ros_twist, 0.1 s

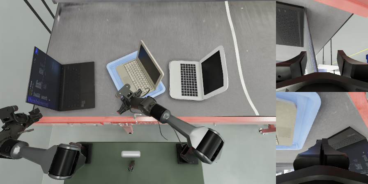R 264 43 120, 36 53 -77, -74 66 12, 0. L 187 491 172, 67 19 -72, -30 95 -3, 61. Camera 28 -36 897, 34 0 -94, -1 -100 -1

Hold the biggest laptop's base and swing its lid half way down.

right_twist: {linear: {x: 0.005, y: 0.000, z: -0.004}, angular: {x: 0.00, y: 0.00, z: 0.00}}
right_gripper: {position: 0.000}
left_twist: {linear: {x: -0.001, y: -0.005, z: -0.005}, angular: {x: 0.00, y: 0.00, z: 0.00}}
left_gripper: {position: 0.060}
